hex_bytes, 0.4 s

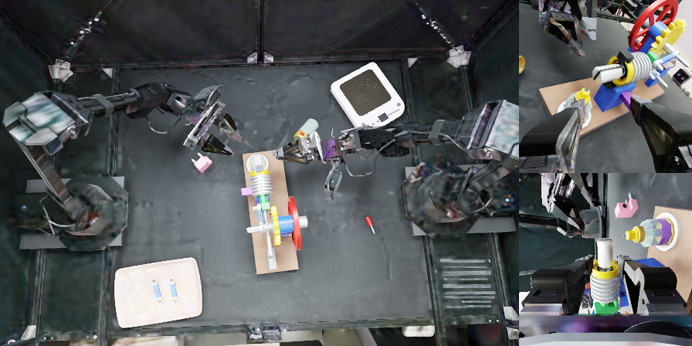R 48 923 268, -95 26 -14, 26 96 3, 27. L -66 916 295, 81 26 -52, -40 -41 -82, 42. Camera 1053, 0 97 23, 100 0 0

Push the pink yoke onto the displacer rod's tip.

80080080080080080082269B8F07A17A84C894C19F
